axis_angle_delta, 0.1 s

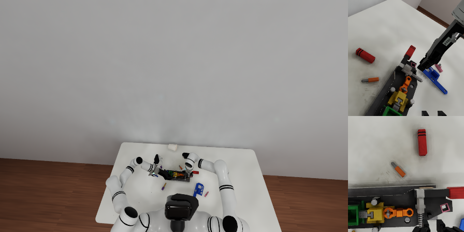R 357 -71 115, 3 0 -100, -10 -99 -1, 16. L 328 72 144, -8 -67 -73, -88 -30 37, 20. Camera -51 22 1338, 66 3 -75, 4 -100 0

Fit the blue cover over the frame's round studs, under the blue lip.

right position: -2.3 -1.6 -1.1; rotation: 0.05 -0.74 -0.67 3.5; gripper: 2.4
left position: -0.9 0.8 -1.3; rotation: -0.50 -0.59 0.64 6.1; gripper: 2.0
